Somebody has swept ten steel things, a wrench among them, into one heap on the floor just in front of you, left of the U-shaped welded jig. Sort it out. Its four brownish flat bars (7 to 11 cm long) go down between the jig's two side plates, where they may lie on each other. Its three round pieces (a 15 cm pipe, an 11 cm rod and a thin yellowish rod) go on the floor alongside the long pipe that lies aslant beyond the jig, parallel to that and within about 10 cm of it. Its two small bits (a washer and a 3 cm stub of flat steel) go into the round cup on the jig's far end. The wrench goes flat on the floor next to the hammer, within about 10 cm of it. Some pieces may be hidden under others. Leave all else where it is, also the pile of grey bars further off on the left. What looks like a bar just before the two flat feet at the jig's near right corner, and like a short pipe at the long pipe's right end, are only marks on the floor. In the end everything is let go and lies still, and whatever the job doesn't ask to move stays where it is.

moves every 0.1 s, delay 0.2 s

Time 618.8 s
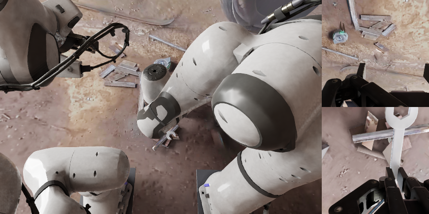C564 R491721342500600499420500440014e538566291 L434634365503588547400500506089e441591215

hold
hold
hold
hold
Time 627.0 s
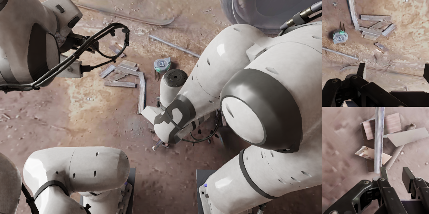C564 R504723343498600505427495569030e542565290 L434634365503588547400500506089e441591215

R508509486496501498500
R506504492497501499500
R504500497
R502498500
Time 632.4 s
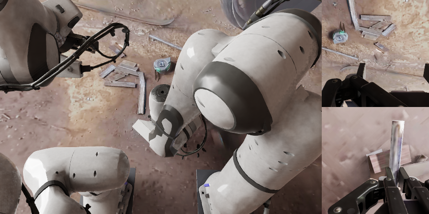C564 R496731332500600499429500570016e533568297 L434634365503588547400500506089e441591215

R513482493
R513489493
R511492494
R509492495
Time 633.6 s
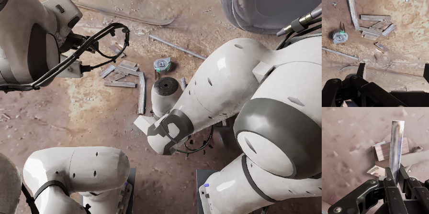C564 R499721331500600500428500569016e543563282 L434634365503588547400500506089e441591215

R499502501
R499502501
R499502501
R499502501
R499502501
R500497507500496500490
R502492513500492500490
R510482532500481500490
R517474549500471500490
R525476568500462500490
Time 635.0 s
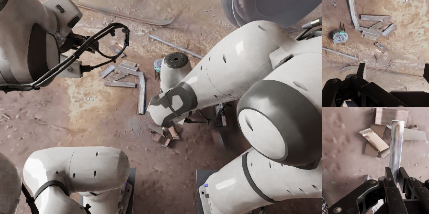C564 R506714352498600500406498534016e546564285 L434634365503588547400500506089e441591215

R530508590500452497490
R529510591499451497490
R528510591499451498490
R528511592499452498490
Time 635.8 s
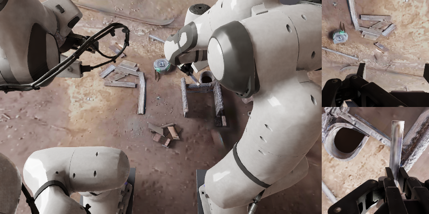C564 R527714402500600501420500441016e543573313 L434634365503588547400500506089e441591215

R518530578499471500490
R512539563499482499490
R509545551499489499490
R503544535500495499490
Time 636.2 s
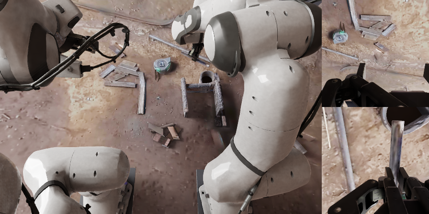C564 R536718424499600500445500417016e545584328 L434634365503588547400500506089e441591215

R499540523500497499490
R497533515
R497527512
R497519511
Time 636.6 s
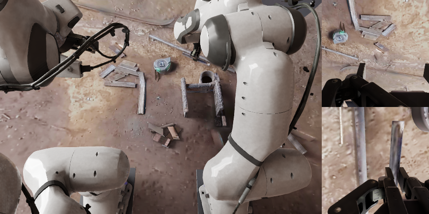C564 R538731433500600498450498414016e545595339 L434634365503588547400500506089e441591215

R498514510503499499490
R498509509503499499490
R498505509503499499490
R498502508503499499490
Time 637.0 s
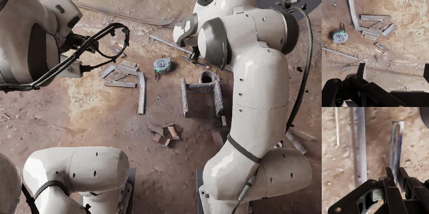C564 R538737433500600497450497413016e545599342 L434634365503588547400500506089e441591215

R498501508503499499490
R498502507503499499514
R498502507503499499511
R499502506502499499511
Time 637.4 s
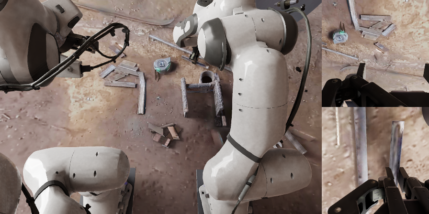C564 R538738434500600497450497413016e545600342 L434634365503588547400500506089e441591215

R500502503
R501503501
R501503500
R501502500
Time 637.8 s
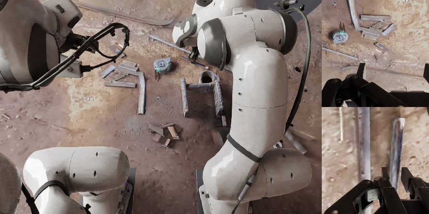C564 R537738435500600499451499413027e545601343 L434634365503588547400500506089e441591215

hold
hold
hold
hold
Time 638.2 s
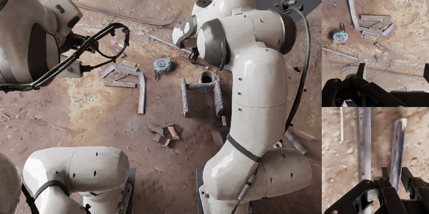C564 R537738436500600499452500412027e545601343 L434634365503588547400500506089e441591215

hold
hold
R500493499
R500486499
R500466499
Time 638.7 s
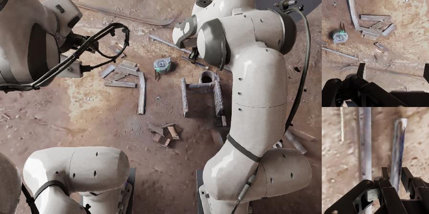C564 R537738436501600499451500413027e545601343 L434634365503588547400500506089e441591215

R500448497
R496436487
R493432477
R483446455
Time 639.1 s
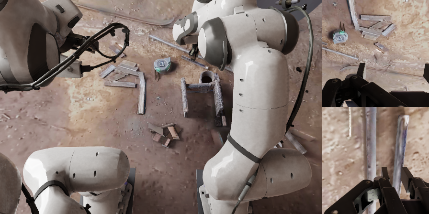C564 R537732438501600501451501413027e545598341 L434634365503588547400500506089e441591215

R474463435
R466480418497500500505
R461490409498500500505
R461493407500499499505
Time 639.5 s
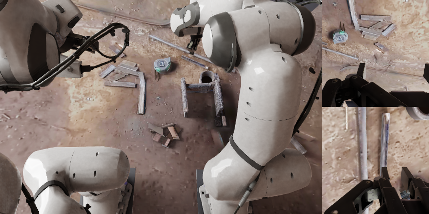C564 R532717432500600501451500413028e545588332 L434634365503588547400500506089e441591215

R463494407
R464493408
R465493409
R466493411
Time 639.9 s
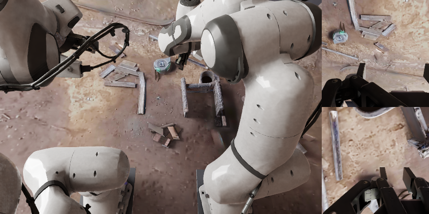C564 R518718409500600499451499413033e542578321 L434634365503588547400500506089e441591215

R467494412
R468496413501501500505
R468497414501501500505
R469499416501500500505
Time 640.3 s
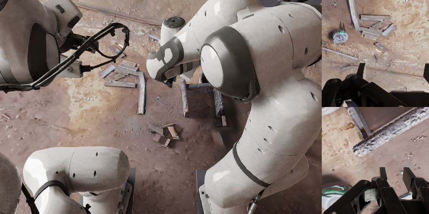C564 R505718385501600499452499412034e539572310 L434634365503588547400500506089e441591215

R469500418
R473506427
R477511435
R485516450
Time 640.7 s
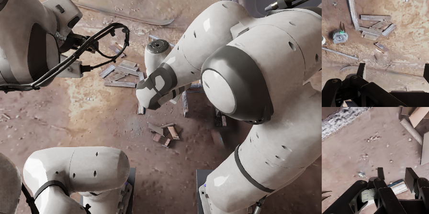C564 R492720362501600498452499412039e537569301 L434634365503588547400500506089e441591215

R490520461
R496518475
R499516484
R501511491
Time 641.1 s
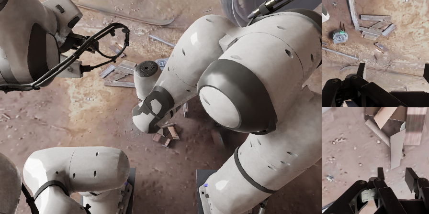C564 R485725347501600499452500412039e534569298 L434634365503588547400500506089e441591215

R503506495
R503503497
R503501498
R503501498
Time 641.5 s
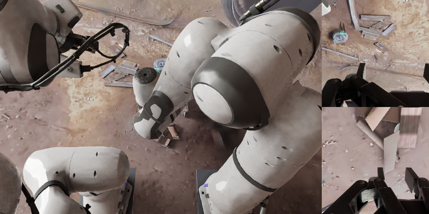C564 R484728344500600499452500412039e532570300 L434634365503588547400500506089e441591215

R504501498
R504501498
R503500498
R502500498
hold
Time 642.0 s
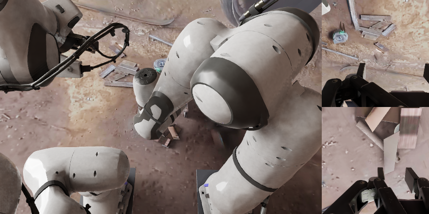C564 R484728344501600499452500412039e532570300 L434634365503588547400500506089e441591215

hold
hold
hold
hold
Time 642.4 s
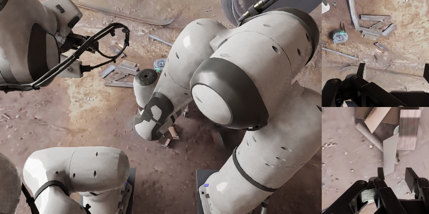C564 R485728343501600499452500412039e532570300 L434634365503588547400500506089e441591215

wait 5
R504504499
R507510497
R509518496
R509525495
R505528496
R501528497
R499524499
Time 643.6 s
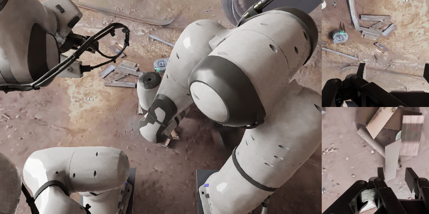C564 R487731343500600501452501412039e531571302 L434634365503588547400500506089e441591215

R497521500
R496518502
R496517503
R496516504
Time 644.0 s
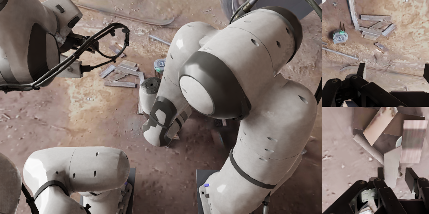C564 R488736341500600500452500412039e528573305 L434634365503588547400500506089e441591215

R496516504
R497513504
R497511503
R497509503
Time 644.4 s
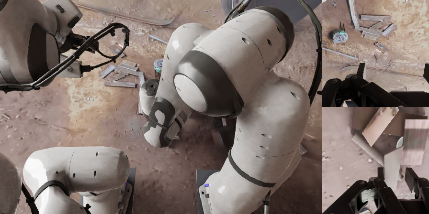C564 R488738341500600500452500412039e526575307 L434634365503588547400500506089e441591215

R497508503
R497508503
R497508503
R497507503
R498506502
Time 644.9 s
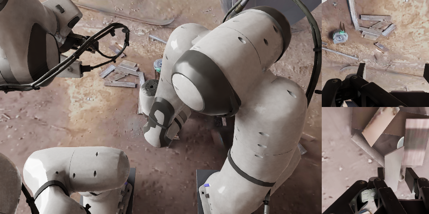C564 R488739341500600500452500412039e525575308 L434634365503588547400500506089e441591215

R499504501500500500460
R499501500500500500460
R500499500500500500463
R500498500500500500473
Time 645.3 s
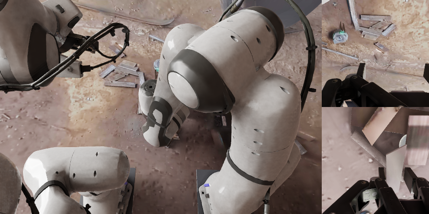C564 R487741342501600500452500412032e524577310 L434634365503588547400500506089e441591215

R502498500500500500475
R502498500500500500475
R502498500500500500475
R502498500
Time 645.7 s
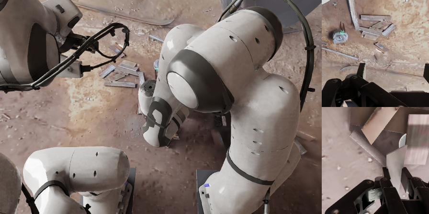C564 R487741342500600500452500412024e524577310 L434634365503588547400500506089e441591215

R502498500
R502498500
R502498500
R502494500
R501490500
R501479500
R501468498
R502454496
R503443496
R504447495
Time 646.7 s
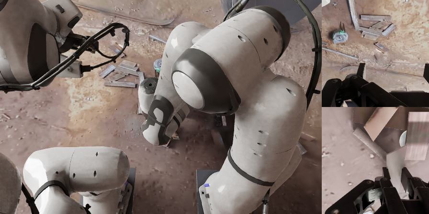C564 R487738343500600500451500413024e527575307 L434634365503588547400500506089e441591215

R505455494
R506471492
R505485492
R504493492
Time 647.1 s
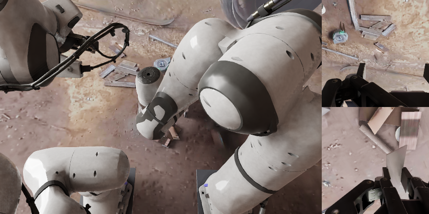C564 R486724344500600501451501413024e535568297 L434634365503588547400500506089e441591215

R503497493
R501498494
R500498495
R500497496
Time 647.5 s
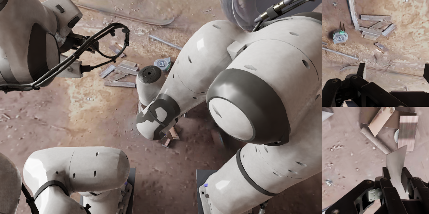C564 R487722343500600501451501413024e537567293 L434634365503588547400500506089e441591215

R500497498
R500497499
hold
hold
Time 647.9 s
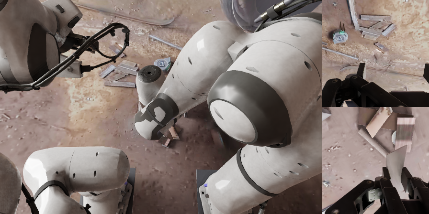C564 R487722342500600500452500412024e537566293 L434634365503588547400500506089e441591215

hold
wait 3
R505497502500498500490
R510493504500497500490
R528485509500491500490
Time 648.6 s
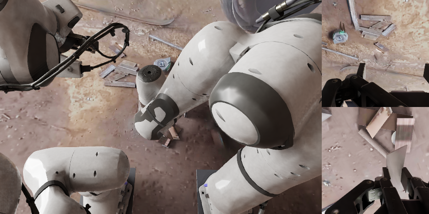C564 R488721342501600500452500412024e538566292 L434634365503588547400500506089e441591215

R543478514500486500490
R562480520501481500490
R575484523501479501490
R582490523501477501490
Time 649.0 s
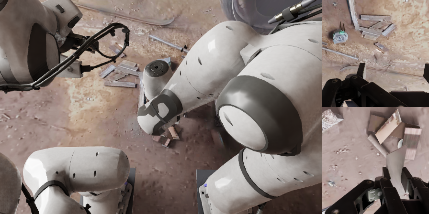C564 R495718345501600499461499408024e541565289 L434634365503588547400500506089e441591215

R583495522501477501490
R579498525501477500490
R575500530501477500490
R560505540501481499490
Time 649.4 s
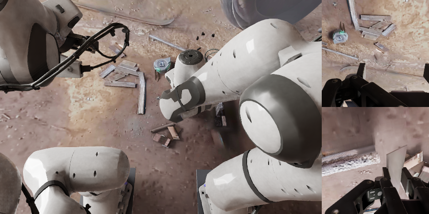C564 R519716352500600499482499402024e549563284 L434634365503588547400500506089e441591215

R546511549501484499490
R527526551501490498490
R515542549500494498490
R507554538500497498490
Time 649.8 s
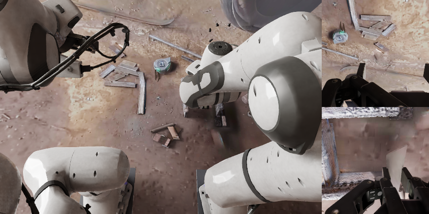C564 R537715361498600500500500400024e552564287 L434634365503588547400500506089e441591215

R504561528500498498490
R503557519500498497490
R502549515
R502540514
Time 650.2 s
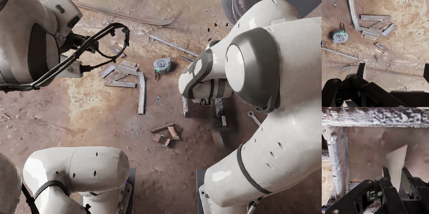C564 R539726368498600499503499400024e547568303 L434634365503588547400500506089e441591215

R502534513
R502527512
R503522511
R502516511
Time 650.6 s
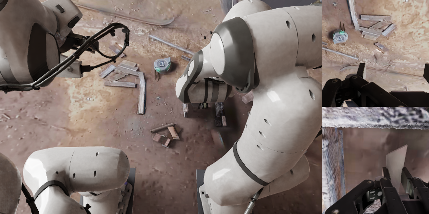C564 R539736369500600497504497400024e544573314 L434634365503588547400500506089e441591215

R502512510
R502509510
R502508509
R502508509503500500514
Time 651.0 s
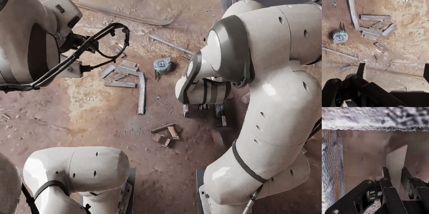C564 R540739369500600497504497400024e544576317 L434634365503588547400500506089e441591215

R502508508503500500511
R501508506502500500511
R501507504501500499505
R500505502
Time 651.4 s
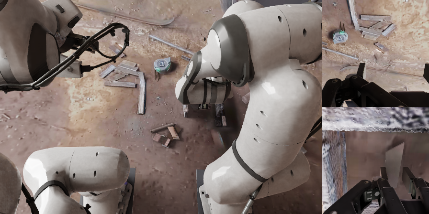C564 R540739371500600499504499400033e544576319 L434634365503588547400500506089e441591215

R500502501
hold
hold
R499498499
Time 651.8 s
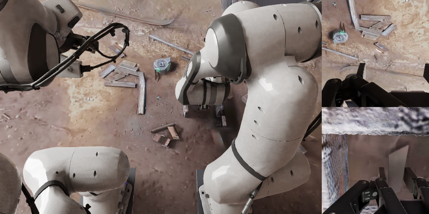C564 R540741372500600500504500400036e544578321 L434634365503588547400500506089e441591215

R500498499
R500498499
R501498499
R500498499
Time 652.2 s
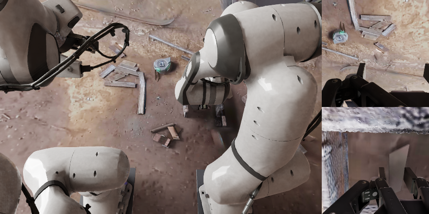C564 R540741372500600500505500400036e543578321 L434634365503588547400500506089e441591215

R500498499
R500498499
R500498499
R500490499
R500483499
R499460498499501501500
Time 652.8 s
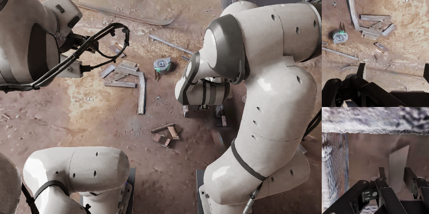C564 R540741372501600500504500400036e543577320 L434634365503588547400500506089e441591215

R499441495499502501500
R490428485498517501500
R482422474499532501500
R463441454499540501505
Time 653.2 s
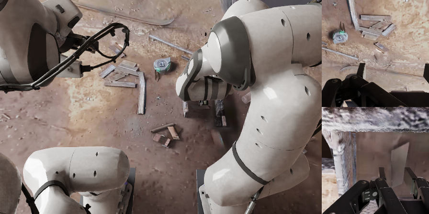C564 R540733374501600501501501400036e544573313 L434634365503588547400500506089e441591215

R450462439499543501505
R444485431499546500506
R443501430498547500500
R451513439498547499500
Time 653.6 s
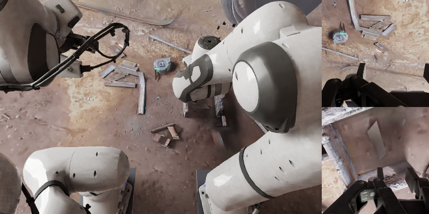C564 R528716365499600501462501408041e549565292 L434634365503588547400500506089e441591215

R457520449499545499500
R467524463500539500500
R474527472500534500500
R482525482500525500500
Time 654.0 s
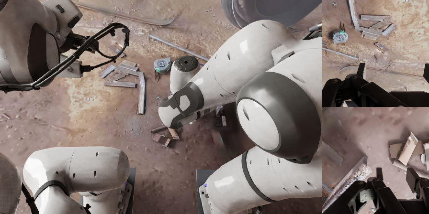C564 R512719347500600500424500434043e547564286 L434634365503588547400500506089e441591215

R488523489499517500500
R493516495499509500500
R496511498499505500500
R497507500
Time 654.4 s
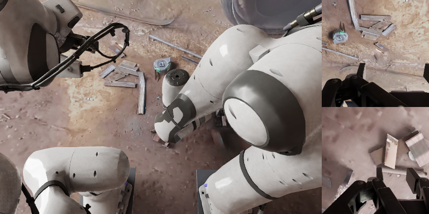C564 R507724340500600500410500456043e542565289 L434634365503588547400500506089e441591215

R497505501
R496504502
R497504501
R497504501
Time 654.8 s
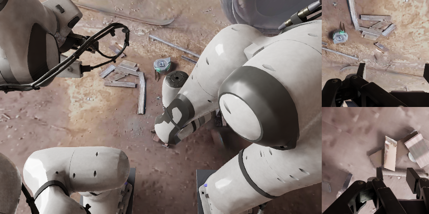C564 R507726340500600500409500459043e541565291 L434634365503588547400500506089e441591215

R498503501
R499502502
R501501502
R502500502
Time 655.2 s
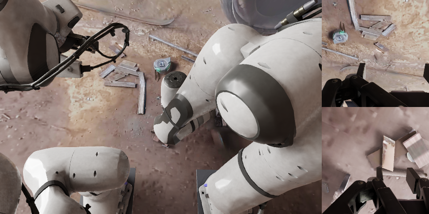C564 R506726340500600500409500459043e540566292 L434634365503588547400500506089e441591215

R502499501
hold
hold
hold
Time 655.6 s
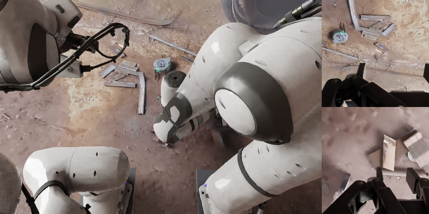C564 R506727340500600499409500459043e540566293 L434634365503588547400500506089e441591215

R501502499
R502506498
R503515496
R504525494
R504527493
R504526494
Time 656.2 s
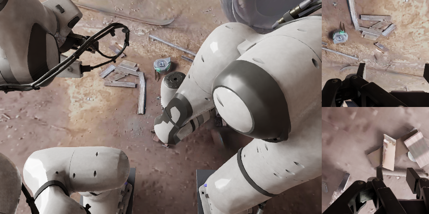C564 R506728340500600500409500458043e539566295 L434634365503588547400500506089e441591215

R502523496
R500520498
R498517500
R498515500
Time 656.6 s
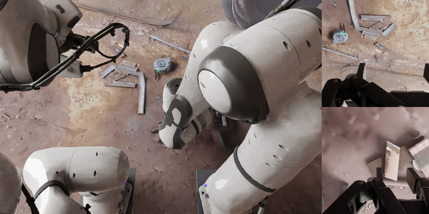C564 R507735339499600500409499458043e536570302 L434634365503588547400500506089e441591215

R499513501
R499512501
R500511501
R500510501
